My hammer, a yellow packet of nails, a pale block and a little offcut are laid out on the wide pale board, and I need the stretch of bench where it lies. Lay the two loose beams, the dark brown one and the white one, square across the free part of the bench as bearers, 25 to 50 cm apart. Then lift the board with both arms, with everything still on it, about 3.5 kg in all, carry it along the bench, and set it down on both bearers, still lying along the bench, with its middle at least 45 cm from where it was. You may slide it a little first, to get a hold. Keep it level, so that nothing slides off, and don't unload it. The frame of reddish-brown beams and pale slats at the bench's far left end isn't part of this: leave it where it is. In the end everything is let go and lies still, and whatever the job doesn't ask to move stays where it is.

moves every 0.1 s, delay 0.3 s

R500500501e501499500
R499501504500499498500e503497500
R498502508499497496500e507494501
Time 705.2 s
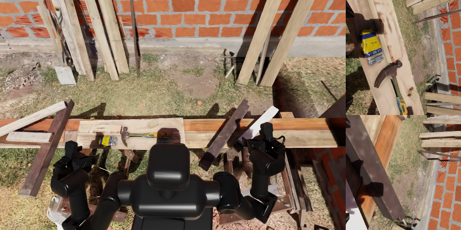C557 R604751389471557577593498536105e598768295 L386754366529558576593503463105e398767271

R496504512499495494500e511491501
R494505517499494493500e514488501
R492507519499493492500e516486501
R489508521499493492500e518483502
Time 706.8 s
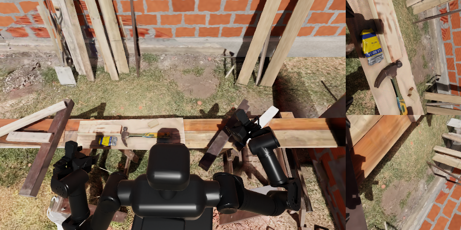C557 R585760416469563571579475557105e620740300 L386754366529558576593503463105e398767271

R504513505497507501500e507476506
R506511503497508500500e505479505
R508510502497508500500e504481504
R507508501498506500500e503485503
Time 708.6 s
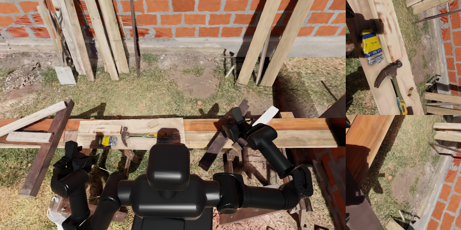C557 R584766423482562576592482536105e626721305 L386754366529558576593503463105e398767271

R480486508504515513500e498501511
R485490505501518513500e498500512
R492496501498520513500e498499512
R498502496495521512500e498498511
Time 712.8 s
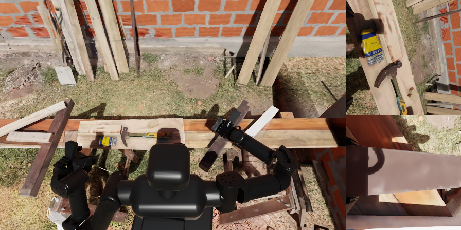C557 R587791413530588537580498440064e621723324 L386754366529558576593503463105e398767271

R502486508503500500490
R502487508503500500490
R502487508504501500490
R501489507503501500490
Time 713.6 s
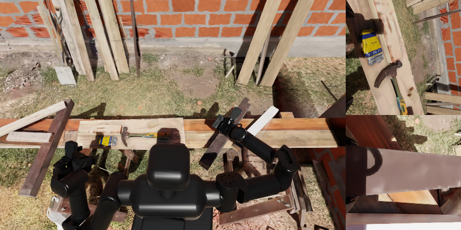C557 R587785415530587539580500440064e621721324 L386754366529558576593503463105e398767271

R494500503500498500490
R489500505500496500490
R485499507500495500490
R486499507501495500490
R487499507501495500490
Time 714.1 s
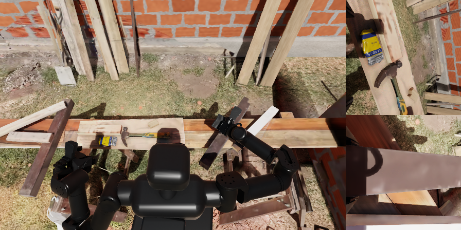C557 R586785416529587540581500442064e621721325 L386754366529558576593503463105e398767271

R487500507500495500490
R486500507500495500490
R486500507500495500490
R487501507500495500490
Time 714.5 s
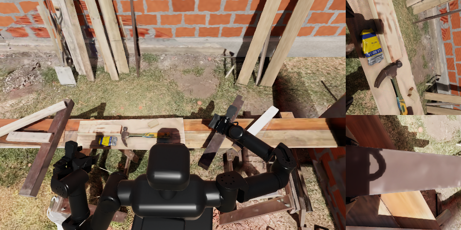C557 R580784418525587542586500448064e619723328 L386754366529558576593503463105e398767271

R487501507500495499490
R487501506500495499490e495496510
R486501506500495500490e496495510
R486501506500496500490
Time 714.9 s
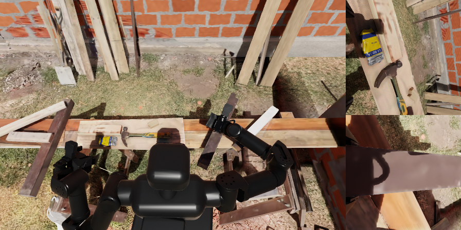C557 R575784421523587544589500454064e618724331 L386754366529558576593503463105e398767271

R486500506500496500490
R486501506500495500490
R487502506500495500490
R487501506500495500490
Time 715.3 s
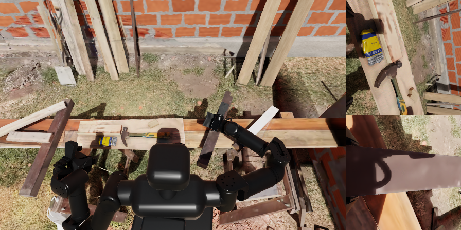C557 R569784423520587545591500459064e616723335 L386754366529558576593503463105e398767271

R486501506500495500490
R485501507500495500490
R486501507500495499490
R486501506500495499490
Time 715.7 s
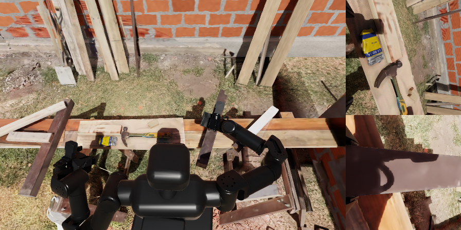C557 R563784426516587547594500467064e613724339 L386754366529558576593503463105e398767271

R486501506500495500490e494495510
R485501506500495500490e494494510
R486500506500495500490
R486500506500495500490
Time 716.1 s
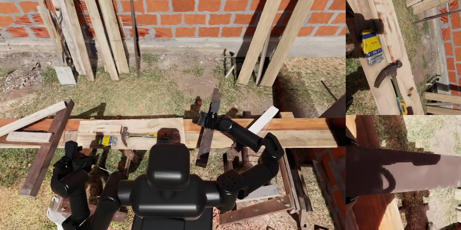C557 R558784428514587548596500473064e611724342 L386754366529558576593503463105e398767271

R487501506500495500490
R486501507500495500490
R486501507500495500490
R486501507500495500490
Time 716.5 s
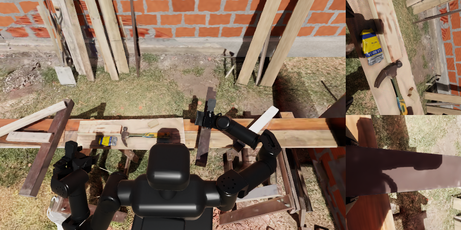C557 R553784430510587549598500480064e609723345 L386754366529558576593503463105e398767271

R486501506500495500490
R486501506500496500490
R486500506500496500490
R486500506500495499490
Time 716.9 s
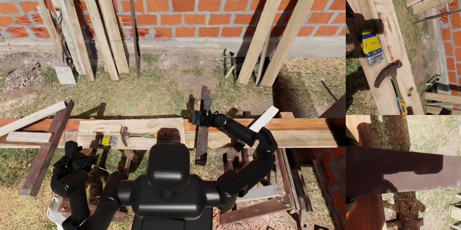C557 R547784433506587549599500487064e606723349 L386754366529558576593503463105e398767271

R486500507500495499490
R485501507500495500490
R485501507500495500490
R488503505500496500490
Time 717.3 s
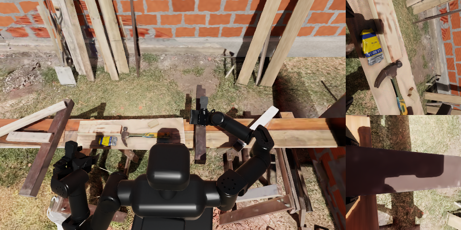C557 R542784435504587549600500493064e602723352 L386754366529558576593503463105e398767271

R489504505500497500490
R494509503
R497513501
R499517500
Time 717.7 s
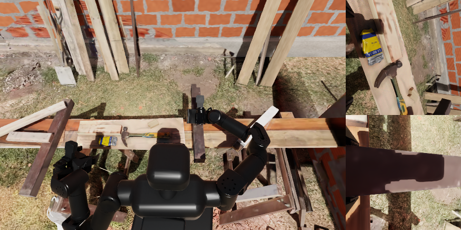C557 R537785437500587550600500499064e599723355 L386754366529558576593503463105e398767271

R499516498
R499512498
R499507499
R499506499
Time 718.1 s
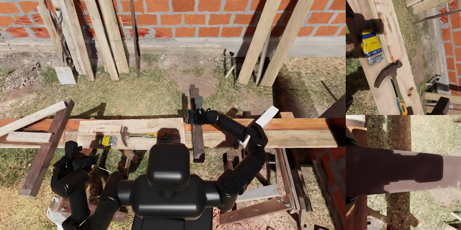C557 R536788439500586550600500500064e598724356 L386754366529558576593503463105e398767271

R499505499500499500540
R499504499499499500540
R499505497499500500537
R500512493497500499518
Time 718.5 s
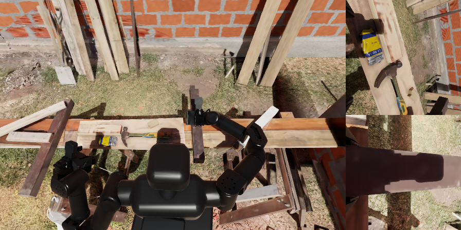C557 R535790439500586550600500500066e597725356 L386754366529558576593503463105e398767271

R501513492497499499505
R501511493
R501507496
R501504498
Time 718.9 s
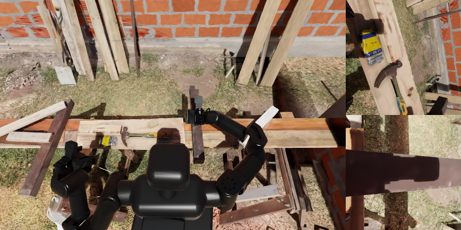C557 R535789439499586551600500501105e597724356 L386754366529558576593503463105e398767271

R500496499
R500489500
R501483501
R500481502
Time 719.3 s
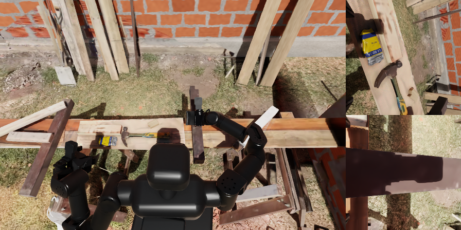C557 R535790438499587550600500501105e597725356 L386754366529558576593503463105e398767271

R499481502
R499481501
R499481501
R500482502
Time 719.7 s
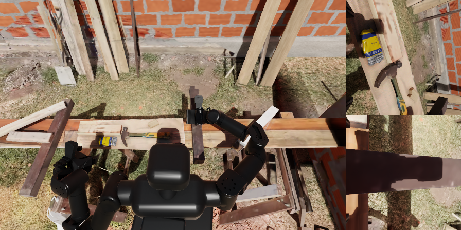C557 R535786438500587549600500501105e598723356 L386754366529558576593503463105e398767271

R499488502
R500493502
R500497500
R500497500
